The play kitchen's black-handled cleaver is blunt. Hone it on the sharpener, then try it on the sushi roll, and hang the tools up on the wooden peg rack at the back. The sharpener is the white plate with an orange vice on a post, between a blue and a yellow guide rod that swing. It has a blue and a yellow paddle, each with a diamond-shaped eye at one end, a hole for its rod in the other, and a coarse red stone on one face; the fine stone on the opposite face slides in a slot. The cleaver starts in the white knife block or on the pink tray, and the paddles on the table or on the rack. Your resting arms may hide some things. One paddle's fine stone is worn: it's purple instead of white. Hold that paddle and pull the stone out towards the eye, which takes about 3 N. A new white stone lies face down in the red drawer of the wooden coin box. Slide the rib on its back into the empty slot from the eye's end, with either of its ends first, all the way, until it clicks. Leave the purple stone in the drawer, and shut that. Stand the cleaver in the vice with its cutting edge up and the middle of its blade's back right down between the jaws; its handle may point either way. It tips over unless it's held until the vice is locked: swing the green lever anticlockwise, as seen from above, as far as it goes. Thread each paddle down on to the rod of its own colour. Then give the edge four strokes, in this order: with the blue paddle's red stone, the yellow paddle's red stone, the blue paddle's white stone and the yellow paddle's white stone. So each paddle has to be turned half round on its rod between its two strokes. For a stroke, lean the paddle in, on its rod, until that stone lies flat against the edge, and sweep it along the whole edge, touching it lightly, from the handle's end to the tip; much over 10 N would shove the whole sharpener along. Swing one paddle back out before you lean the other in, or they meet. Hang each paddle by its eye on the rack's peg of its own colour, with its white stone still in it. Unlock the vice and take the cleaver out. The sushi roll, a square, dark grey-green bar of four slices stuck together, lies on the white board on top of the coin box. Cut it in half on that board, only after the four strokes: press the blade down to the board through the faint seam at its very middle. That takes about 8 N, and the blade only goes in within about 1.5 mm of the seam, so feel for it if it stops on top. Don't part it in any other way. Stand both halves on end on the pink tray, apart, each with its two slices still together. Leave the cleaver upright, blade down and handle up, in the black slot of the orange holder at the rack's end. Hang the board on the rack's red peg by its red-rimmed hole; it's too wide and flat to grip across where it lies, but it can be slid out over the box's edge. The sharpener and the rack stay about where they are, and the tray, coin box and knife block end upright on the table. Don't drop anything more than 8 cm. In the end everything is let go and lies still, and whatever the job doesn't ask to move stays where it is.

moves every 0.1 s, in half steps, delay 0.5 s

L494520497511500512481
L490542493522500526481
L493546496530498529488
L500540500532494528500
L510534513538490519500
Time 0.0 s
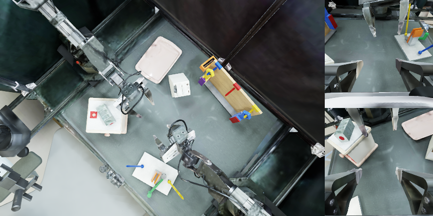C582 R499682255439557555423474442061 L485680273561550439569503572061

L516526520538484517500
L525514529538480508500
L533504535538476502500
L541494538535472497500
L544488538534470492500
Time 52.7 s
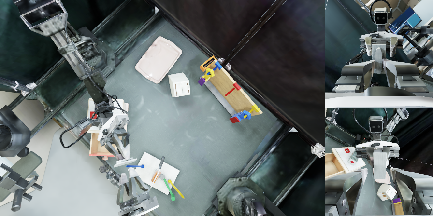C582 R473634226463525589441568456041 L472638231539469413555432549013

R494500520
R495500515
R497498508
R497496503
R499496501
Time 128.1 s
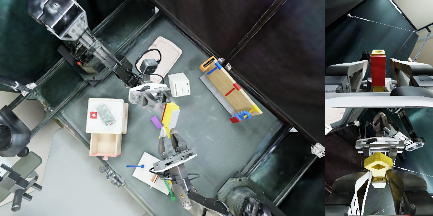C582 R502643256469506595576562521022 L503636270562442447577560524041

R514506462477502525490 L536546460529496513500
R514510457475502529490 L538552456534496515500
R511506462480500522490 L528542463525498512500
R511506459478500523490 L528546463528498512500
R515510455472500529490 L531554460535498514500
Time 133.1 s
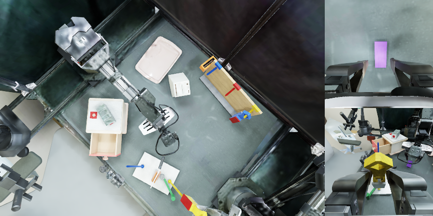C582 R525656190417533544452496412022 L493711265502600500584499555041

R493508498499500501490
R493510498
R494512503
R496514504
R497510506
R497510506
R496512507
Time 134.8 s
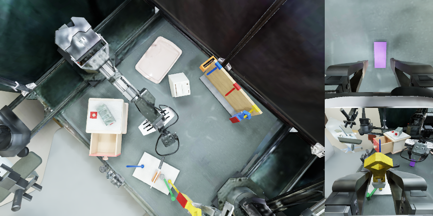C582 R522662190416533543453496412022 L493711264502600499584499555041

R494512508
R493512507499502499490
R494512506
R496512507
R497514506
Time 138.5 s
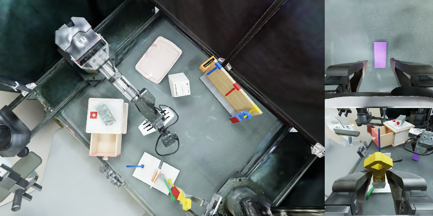C582 R517672194419539543452495413022 L493711264502600499584499555041

R506512500 L491514505
R504512499 L491514505
R526500487 L491514505
R547488474 L491514505
R561482478499506499483 L494508503
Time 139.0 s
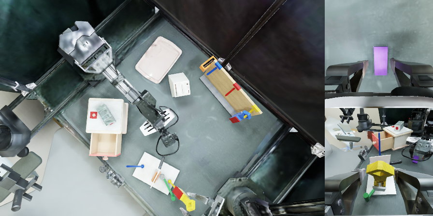C582 R518671192416533544452495412049 L494716263503600498584499555041

R567486495497514497483 L496506501
R560494528494528497490 L497504500
R550500549490538498500
R544506563487546498500
R542506565487548498500
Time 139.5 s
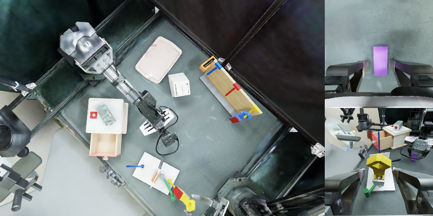C582 R524671190417534544452495413046 L493718264502600499584499555041

R541506566489548500500
R539506565489546500500
R539506565487546501500
R539506562487546501500
R539506562487546498500
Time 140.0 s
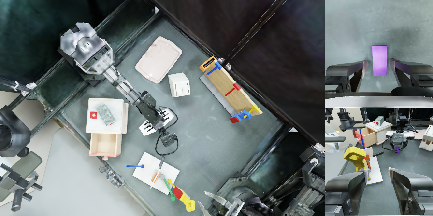C582 R535671197429538559434491426034 L493718264502600499584499554041

R538508560487544498500
R538508563487544498500
R537506562489544500500
R537506562489544500500
R535506560490544498500
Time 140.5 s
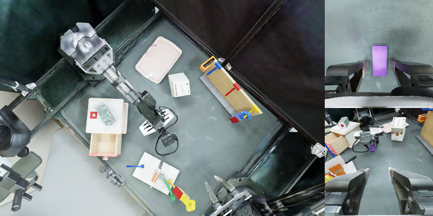C582 R545674212456545578411486457034 L493718264502600499584499554041

R535506560489542500500
R535506560489542500500
R537506562489544500500
R535506563489544500500
R535506563489544500500
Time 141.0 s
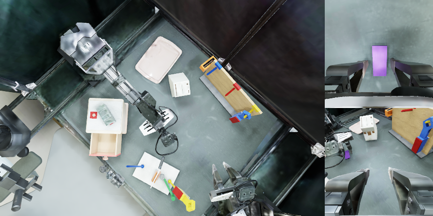C582 R554676224482552584402485488034 L493718264502600499584499554041

R535504563490544501500
R538504563491544503500
R538504563491544503500
R538504563491546503500
R538504563491546503500
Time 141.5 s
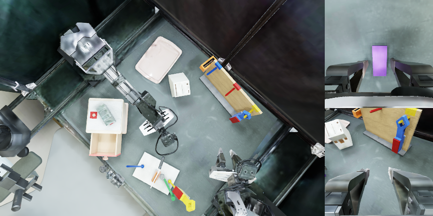C582 R562679237511559580403488522034 L493718264502600499584499554041

R524500543494530503500
R525498537496528501500
R522498537496526501500
R527498540496528501500
R519494529499520501500
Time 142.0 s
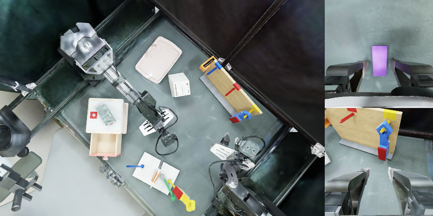C582 R571682251538566565417493556034 L493718264502600499584499554041

R515492524500516503500
R512492522500516503500
R515494522499516501500
R514492520500514503500
R514492517500514503500
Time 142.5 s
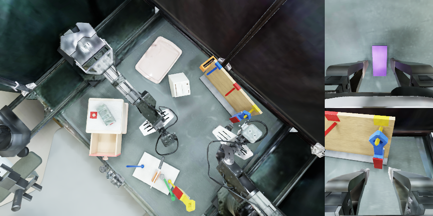C582 R575683257549568555428496569034 L493718264502600499584499554041

R512492519501512501500
R514492517501512501500
R511492514501510501500
R510490510501508501500
R507490507
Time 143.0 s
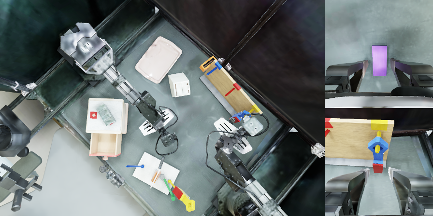C582 R578684261554569547436498577034 L493718264502600499584499554041

R506488506
R504488504
R504488504
R504488504
R503490503
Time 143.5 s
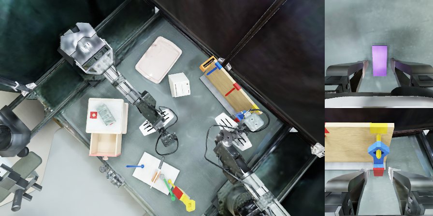C582 R579684263557569544440500580034 L493718264502600499584499554041

R501492501
R500494500
R501494501
hold
hold
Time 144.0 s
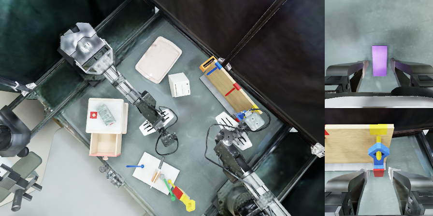C582 R579684264557569543441499580034 L493718264502600499584499554041

hold
hold
hold
R510510507501498501500 L500500500500500500460
R518520513 L499500501501500501460
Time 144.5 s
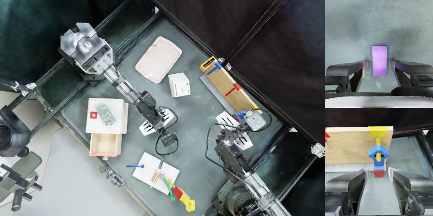C582 R579683264557569544441498581034 L493718264502600499584499554041

R517522512 L500498500500500500472
R515526507 L500498500500498500474
R514530506 L500500500500500500474
R515532505 L500500500500500500474
R513526502
R511524500
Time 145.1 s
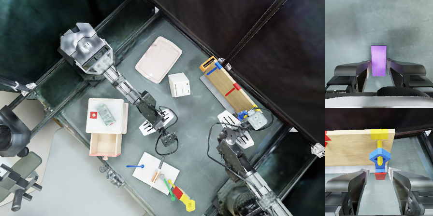C582 R581683266556569545440496580034 L493718264502600499584499554026

R508526500
R513526502
R513526502
R511526500
R506522497
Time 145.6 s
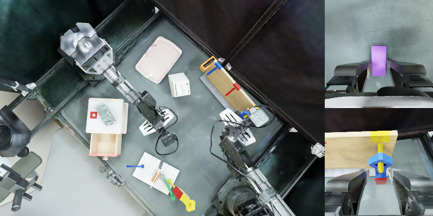C582 R583686268556569546440496580034 L492718264502600499584499554026

R503518494
R502516493
R502516493
R502516493
R502516493
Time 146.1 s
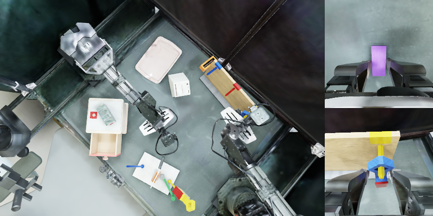C582 R585688270556569546440496580034 L492718264502600499584499554026

R502512496
R500506497
hold
hold
hold
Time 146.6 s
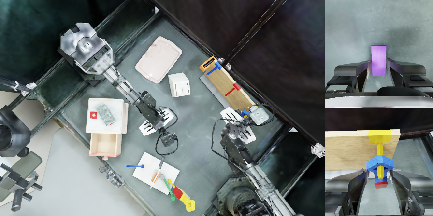C582 R585689269556569545440497580034 L492718264502600499584499554026

R500500500500498500467 L500470500
R499500499500498500466 L499440499
R499500501500498500479 L488418481499506499490
R500500500500500500479 L481410463497510497490
R500500500500500500479 L472414453496514496490
L463420450496518496490
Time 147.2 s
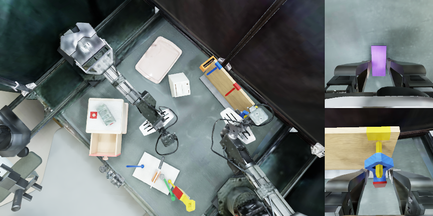C582 R586690269556570545440497580028 L492718264501600500584499554026

L460422449496518496490
L457422449494518497490
L468438461494514497490
L466438464494514497490
L461432465496516496490
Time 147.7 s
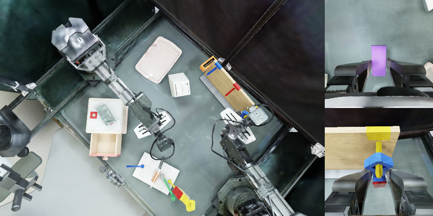C582 R586690269556569545440497580022 L487706261500600502587499550026

L452424461496518496490
L461436465496516496490
L458438471494516497490
L455436473494516497490
L448426472494518497490
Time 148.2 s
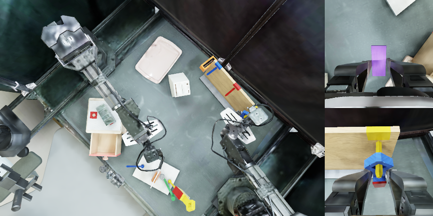C582 R586690269556569545440497580022 L479695253499600502592500540026

L457438475494516497490
L448450477494518497490
L438456476494520497490
L426454474494524497490
L441462479494520497490
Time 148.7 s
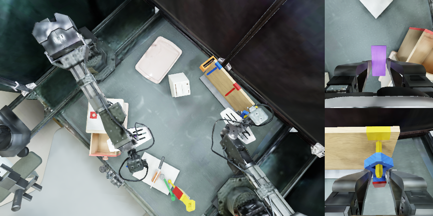C582 R586690269556569545440497580022 L469685248500600502595500530026

L447488482494518497490
L448514483496516498490
L440528486496518498490
L447524487497516500490
L459526495497514500490
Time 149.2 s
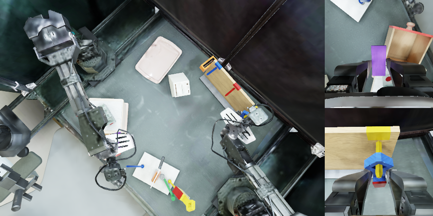C582 R586690269556569545440497580022 L455678244500600502599499517026

L473526498496510498490
L477528499496508498490
L480522499496508498490
L482516501497506500490
L486510500
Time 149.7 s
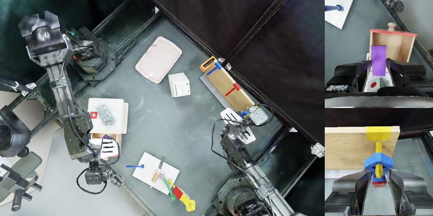C582 R586690269556569545440497580022 L444682241501600501600499505026

L487508498497506500490
L487508498
L487510498
L486510500
L489508500499504499490
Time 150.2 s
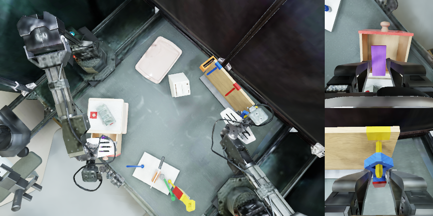C582 R586690269556569545440497580022 L439689241501600500600499501026

L494504500
hold
hold
hold
R489492491 L497516500
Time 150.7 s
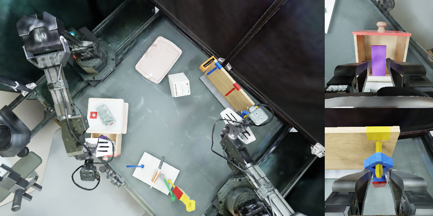C582 R586690269556569545440497580022 L437691241501600500600499499026

R478486485 L496532498
R463482472 L496546498
R453482465 L497556500
R463484472 L499546501
R469486477 L499540501
R475488477 L499534501
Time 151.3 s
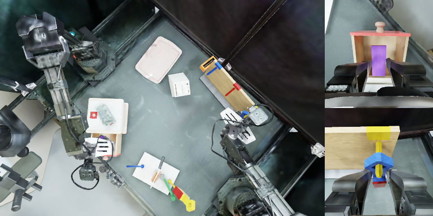C582 R585690268556569545440498580022 L437693241501600499600499498026

R475488477 L499534501
R478488480 L499528501
R485490484 L499524501
R490492490 L499518501
R494494494 L498520504
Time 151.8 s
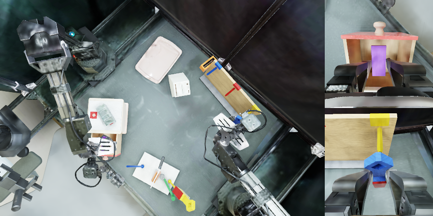C582 R578688263556570544440498580022 L437701241501600498600499498026

R499494496 L498522504
R500494497 L499522501
R500494497 L499522501
R500494497 L499516501
R500496497 L499510501
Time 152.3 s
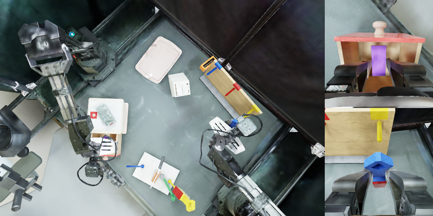C582 R574687260556570544440498580022 L437705241501600498600499498026

L497508503
L497508503
L497506503
L499506501
L499504501
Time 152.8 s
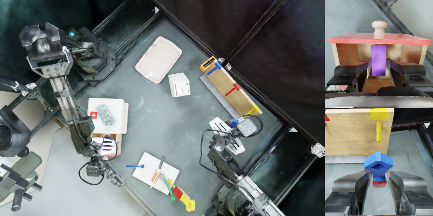C582 R574687260556570545440497580022 L437708241501600498600499498026

L500504503
hold
hold
hold
hold
L500500500500502500514
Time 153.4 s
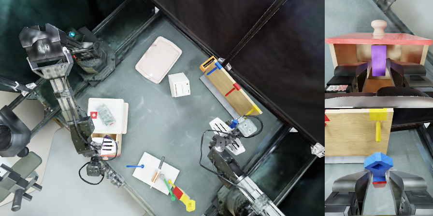C582 R574687259556570545440497580022 L437708241501600499600499498026

L500500500500502500507
L500500500500500500505
hold
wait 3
L500472500
L500442500
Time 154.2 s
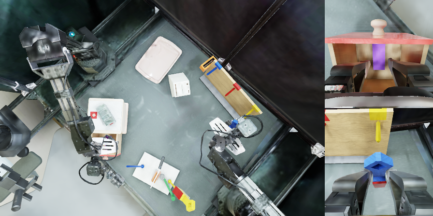C582 R574687259556569545440497580022 L437709241501600499600499497033

L500414494
L502398487494500500500
L503396483494502500473
L505394479494502500473
L508380459496504498485
L511368445499506496500
L510362444502510496500
